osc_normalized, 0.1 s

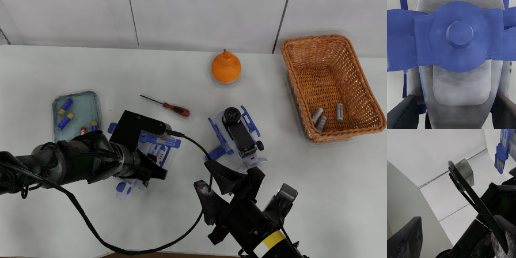R 217 -8 235, 75 64 -14, -41 30 -86, 45. L 294 141 89, 34 -9 -94, -27 -96 -1, 55. Camera 16 0 761, 48 4 -88, 7 -100 0

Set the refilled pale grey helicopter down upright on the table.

[0.025, -0.027, -0.040, -0.135, -0.072, 0.012, 0.09, -0.005, 0.000, -0.032, 0.000, 0.000, 0.000, 0.72]
